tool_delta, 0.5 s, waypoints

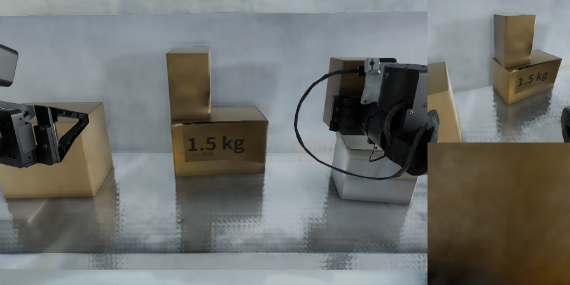R 284 180 592, 9 5 99, 100 -2 -9, 79. L -225 131 398, 37 5 93, 93 -1 -37, 98. Camera 369, 0 40 92, 100 1 0

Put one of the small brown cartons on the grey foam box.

R512551479500512503490 L499501503500500500501
